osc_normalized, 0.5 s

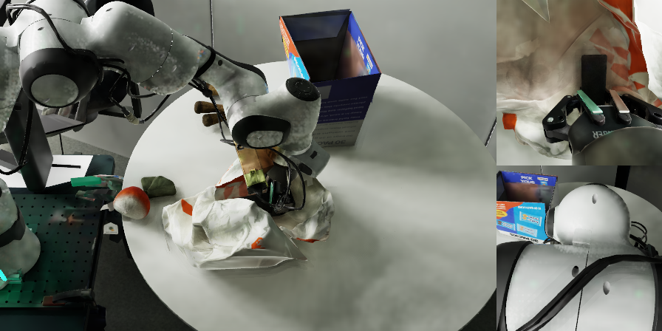R 588 109 24, -12 -3 -99, -25 97 0, 47. Camera 548 -777 1179, -1 65 -76, 100 3 1

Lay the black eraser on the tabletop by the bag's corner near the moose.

[-0.096, -0.066, 0.547, -0.019, 0.097, 0.147, 0.86]
